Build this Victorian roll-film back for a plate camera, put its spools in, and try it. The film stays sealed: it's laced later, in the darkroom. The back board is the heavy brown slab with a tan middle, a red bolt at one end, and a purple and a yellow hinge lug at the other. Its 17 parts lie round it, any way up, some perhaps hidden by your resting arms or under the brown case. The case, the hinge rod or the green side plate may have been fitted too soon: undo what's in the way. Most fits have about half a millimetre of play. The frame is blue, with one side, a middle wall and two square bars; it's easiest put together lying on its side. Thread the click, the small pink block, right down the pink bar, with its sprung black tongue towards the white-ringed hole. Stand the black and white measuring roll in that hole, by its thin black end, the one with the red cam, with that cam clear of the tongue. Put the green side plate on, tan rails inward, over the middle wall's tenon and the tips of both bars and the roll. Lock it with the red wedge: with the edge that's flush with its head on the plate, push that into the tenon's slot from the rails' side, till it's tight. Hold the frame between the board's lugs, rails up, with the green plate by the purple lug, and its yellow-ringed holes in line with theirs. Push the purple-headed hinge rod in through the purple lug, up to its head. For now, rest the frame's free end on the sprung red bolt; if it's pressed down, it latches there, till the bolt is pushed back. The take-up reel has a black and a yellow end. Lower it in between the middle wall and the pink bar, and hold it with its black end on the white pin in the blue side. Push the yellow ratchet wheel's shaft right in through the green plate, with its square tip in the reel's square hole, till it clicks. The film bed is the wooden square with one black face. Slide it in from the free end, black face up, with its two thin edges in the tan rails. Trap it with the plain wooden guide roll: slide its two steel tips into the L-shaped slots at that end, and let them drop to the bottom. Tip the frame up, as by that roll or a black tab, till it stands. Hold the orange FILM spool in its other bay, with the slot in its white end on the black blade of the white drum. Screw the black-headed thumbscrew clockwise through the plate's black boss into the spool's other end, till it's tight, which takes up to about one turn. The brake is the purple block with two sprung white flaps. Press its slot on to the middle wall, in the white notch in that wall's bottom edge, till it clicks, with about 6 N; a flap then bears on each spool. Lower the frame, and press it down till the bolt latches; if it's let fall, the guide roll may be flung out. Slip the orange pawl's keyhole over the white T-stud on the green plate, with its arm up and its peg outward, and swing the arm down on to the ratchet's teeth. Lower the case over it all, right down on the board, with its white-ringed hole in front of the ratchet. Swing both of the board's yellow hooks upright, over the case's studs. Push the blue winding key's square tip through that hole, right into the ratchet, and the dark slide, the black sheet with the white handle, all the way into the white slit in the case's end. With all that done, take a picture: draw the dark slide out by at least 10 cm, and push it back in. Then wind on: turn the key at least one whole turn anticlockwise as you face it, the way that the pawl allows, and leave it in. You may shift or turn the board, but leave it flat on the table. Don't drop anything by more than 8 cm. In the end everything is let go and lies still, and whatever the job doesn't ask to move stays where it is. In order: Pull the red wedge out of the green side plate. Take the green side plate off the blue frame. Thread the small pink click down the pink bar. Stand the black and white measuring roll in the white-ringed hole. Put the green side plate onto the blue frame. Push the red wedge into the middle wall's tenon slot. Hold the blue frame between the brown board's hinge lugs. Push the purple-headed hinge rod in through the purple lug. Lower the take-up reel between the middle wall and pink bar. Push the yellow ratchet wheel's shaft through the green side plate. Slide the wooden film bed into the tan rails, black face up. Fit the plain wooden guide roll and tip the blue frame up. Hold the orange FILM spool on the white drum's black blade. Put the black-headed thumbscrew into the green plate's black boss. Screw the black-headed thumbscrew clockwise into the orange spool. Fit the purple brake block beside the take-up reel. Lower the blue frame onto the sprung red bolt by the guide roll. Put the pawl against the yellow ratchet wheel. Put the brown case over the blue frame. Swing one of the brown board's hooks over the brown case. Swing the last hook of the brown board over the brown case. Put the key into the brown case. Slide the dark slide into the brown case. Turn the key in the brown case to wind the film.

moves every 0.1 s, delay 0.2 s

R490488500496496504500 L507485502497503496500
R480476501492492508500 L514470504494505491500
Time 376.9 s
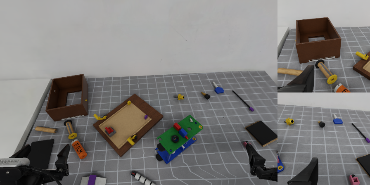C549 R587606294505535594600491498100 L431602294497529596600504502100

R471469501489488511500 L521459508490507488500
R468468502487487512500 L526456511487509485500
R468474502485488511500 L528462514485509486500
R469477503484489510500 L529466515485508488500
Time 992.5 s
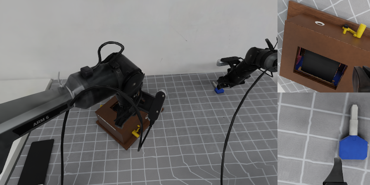C549 R598636377495596529598499521053 L490604320499596527456524414000

L499537491504512508500
L498540498503507505500
L497541502502503503500
L496529502
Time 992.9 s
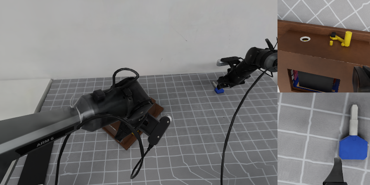C549 R598636377495596529598499521053 L492612314495595530439521424000

L495525501
L495524500
L495525499
L495522499
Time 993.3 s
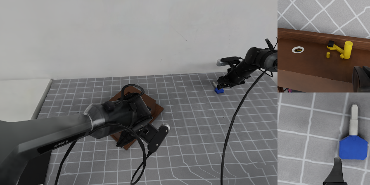C549 R598636377495596529598499521053 L492622314495595531437521425000

L495518499
L495512499
L494511499
L494510499500500502500
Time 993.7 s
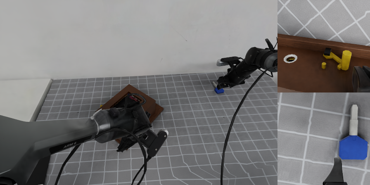C549 R598636377495596529598499521053 L491628314494595531437521425000

L494511498
L494512498
L494512498500501502500
L494510498
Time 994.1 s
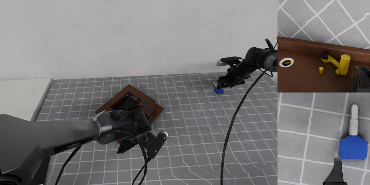C549 R598636377495596529598499521053 L491631313494595531438521425000

L495507499
L495504499
L495503499
L495503499
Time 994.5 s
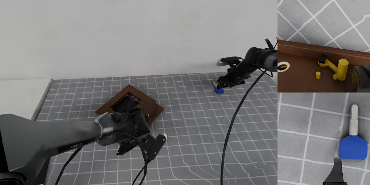C549 R598636377495596529598499521053 L491633313494595531437521425000

L495503499
L496502500
L497501500
hold
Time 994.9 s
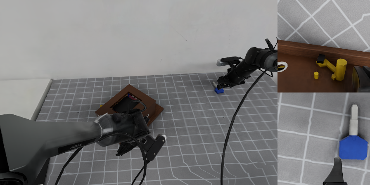C549 R598636377495596529598499521053 L490633313493595531437520425000

hold
hold
hold
L500502501
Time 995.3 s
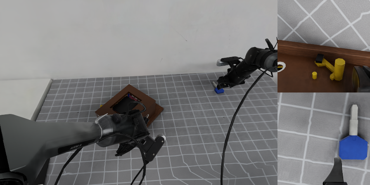C549 R598636377495596529598499521053 L490634313493595531436520425000

L499505503
L498507503
L497508503
L497509504
L497507504
L497508504
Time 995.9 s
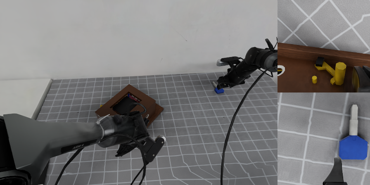C549 R598636377495596529598499521053 L490636313494595531436520426000

L496508504499499500500
L496508504
L498505505
L501502506
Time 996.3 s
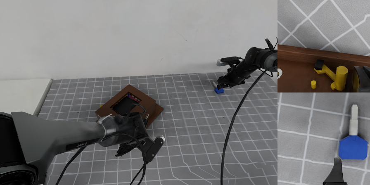C549 R598636377495596529598499521053 L489638314494595531436520426000

L503500506
L504496508
L504494508
L503493507
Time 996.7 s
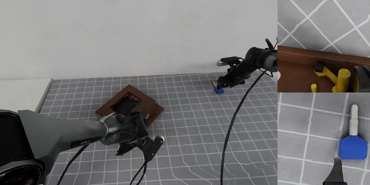C549 R598636377495596529598499521053 L490639315493595531436520426000

L502494506
L503493507
L503493507
L504493508
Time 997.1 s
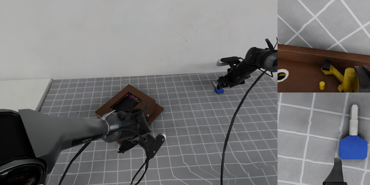C549 R598636377495596529598499521053 L491638316493595531436520426000

L505493509
L505494509
L506494510
L506495510
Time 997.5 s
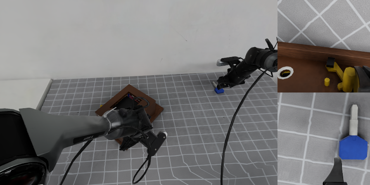C549 R598636377495596529598499521053 L492636317493595531436519426000

L505496509
L504497507
L502498505
L502498505
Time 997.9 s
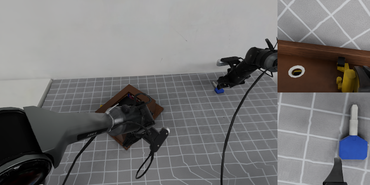C549 R598636377495596529598499521053 L494635320494595531436520426000

L502498505
L502498506
L502498506
L503498507
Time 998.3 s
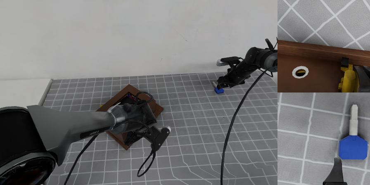C549 R598636377495596529598499521053 L495635321493595531436520426000

L504497507
L505497508
L506496509
L506496509
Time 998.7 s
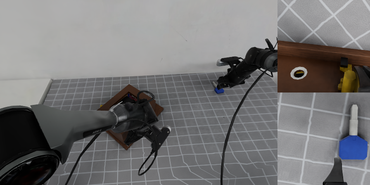C549 R598636377495596529598499521053 L494636321491595530436517426000

L506496509501500497500
L506496509502500497500
L506496509502500497500
L506496509502500497500
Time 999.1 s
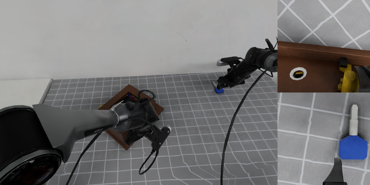C549 R598636377495596529598499521053 L494636321491595529436516425000

L506496509502500497500
L500500500500500500500
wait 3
R499503501
R499506502
R499508502
R498508504
R498508505
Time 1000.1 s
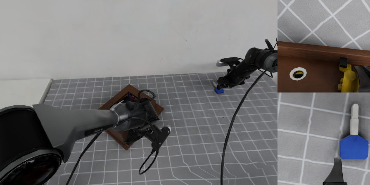C549 R598637377495596528598499521053 L494636321491595528436516425000

R498506505
R497506506
R497507506
R496507506
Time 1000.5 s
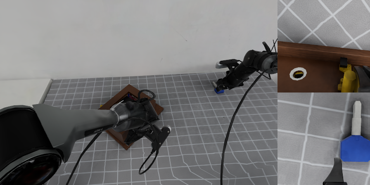C549 R598640377495596527598499521053 L494636321491595528436516425000

R496507506
R496507506
R496506506
R496506506
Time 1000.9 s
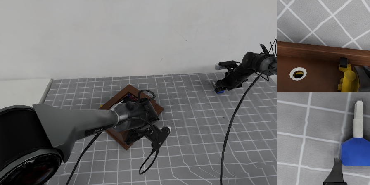C549 R598642378495596527598499520053 L494636321491595528436516425000

R495506507
R495506506
R495504506
R496503505
